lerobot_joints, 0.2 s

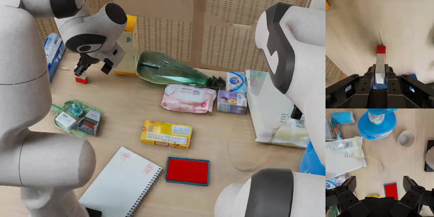R joints -1 -39 0 -154 0 113 44, 327 -254 309, -3 0 -100, -100 0 3, 85. L joints 10 21 1 -134 63 148 5, 496 402 56, 5 49 -87, -99 11 0, 15. Camera -328 -112 1041, 59 16 -79, 27 -96 0
{"right_j1.pos": -1.0, "right_j2.pos": -39.4, "right_j3.pos": -0.2, "right_j4.pos": -153.7, "right_j5.pos": 0.2, "right_j6.pos": 112.5, "right_j7.pos": 44.0, "right_grip.pos": 100, "left_j1.pos": 10.4, "left_j2.pos": 20.8, "left_j3.pos": 0.7, "left_j4.pos": -133.7, "left_j5.pos": 63.4, "left_j6.pos": 148.2, "left_j7.pos": 5.4, "left_grip.pos": 17}

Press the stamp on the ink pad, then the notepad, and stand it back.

{"right_j1.pos": -1.0, "right_j2.pos": -39.4, "right_j3.pos": -0.2, "right_j4.pos": -153.7, "right_j5.pos": 0.2, "right_j6.pos": 112.5, "right_j7.pos": 44.0, "right_grip.pos": 100, "left_j1.pos": 10.3, "left_j2.pos": 20.8, "left_j3.pos": 0.7, "left_j4.pos": -133.7, "left_j5.pos": 63.4, "left_j6.pos": 148.2, "left_j7.pos": 5.4, "left_grip.pos": 0}
